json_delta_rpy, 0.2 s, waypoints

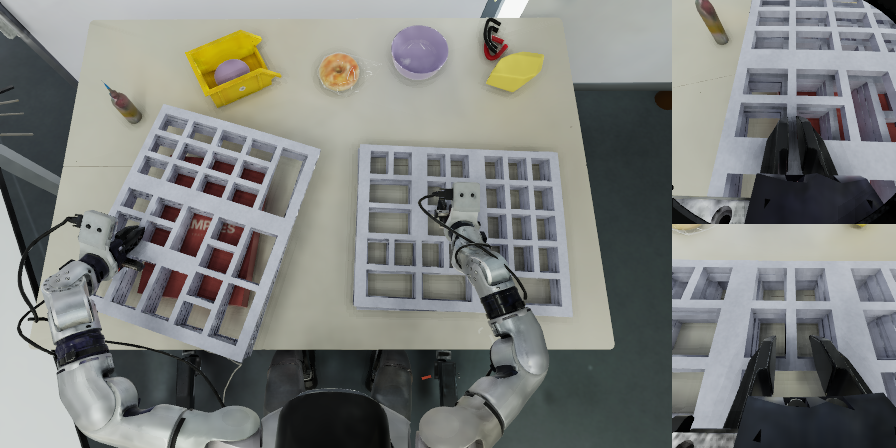R 426 -228 51, 78 -1 -63, -1 -100 -1, 35. L 337 384 119, 72 -25 -65, -30 -95 3, 8. Camera 149 2 880, 26 1 -97, 1 -100 -1

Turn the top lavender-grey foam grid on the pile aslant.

{"right": {"position": {"x": -0.6, "y": 2.4, "z": -0.9}, "rotation": {"roll": -0.3, "pitch": 0.3, "yaw": 0.4}}, "left": {"position": {"x": 1.3, "y": 6.7, "z": 3.7}, "rotation": {"roll": 0.1, "pitch": -1.9, "yaw": 0.6}, "grip": 0.00}}
